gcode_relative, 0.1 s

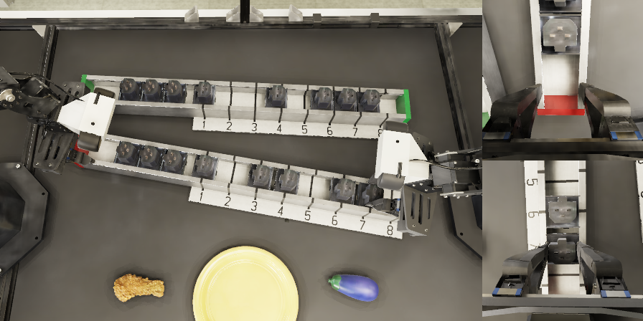R 27 -215 67, 8 42 -91, 98 -21 -1, 35. L 121 280 57, -2 -20 -98, -98 19 -2, 45. Camera -119 10 684, 32 0 -95, -1 -100 -1

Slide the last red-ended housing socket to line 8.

T1 G91 G1 X-2.0 Y-11.0 Z-0.2 A0.0 B0.0 C0.0 S20.9
T2 G91 G1 X0.0 Y0.0 Z0.0 A0.0 B0.0 C0.0 S44.1
